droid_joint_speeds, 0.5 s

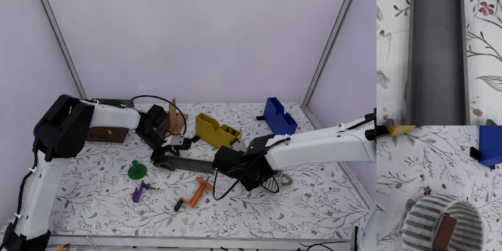R joints 59 100 62 -51 49 31, 263 -210 94, 63 -38 -68, 23 -75 62, 31. L joints -32 130 93 -37 32 65, 363 74 16, -10 -57 -82, -98 18 0, 73. Camera -166 -6 654, 76 3 -65, 3 -100 -2

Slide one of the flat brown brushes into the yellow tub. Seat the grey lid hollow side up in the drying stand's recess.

[0.00, 0.00, 0.00, 0.00, 0.01, 0.00, 1.00, 0.00, 0.00, 0.00, 0.00, 0.00, -0.02, 0.98]
